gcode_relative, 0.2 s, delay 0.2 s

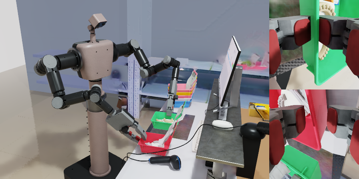R 577 -112 56, 39 55 -74, -81 -18 -56, 39. L 555 209 91, 27 -58 -77, 30 -71 64, 10. Base. Head 16 48. Camera 1478 -1178 900, -63 70 -34, 74 67 0

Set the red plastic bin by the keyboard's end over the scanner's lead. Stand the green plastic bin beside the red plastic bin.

T1 G91 G1 X-1.9 Y-15.4 Z24.0 A-2.0 B4.5 C-0.4 S106.0
T2 G91 G1 X6.9 Y-18.3 Z-11.9 A0.0 B0.1 C-0.2 S9.0
M100 (base) 0.1 0.0 -0.2
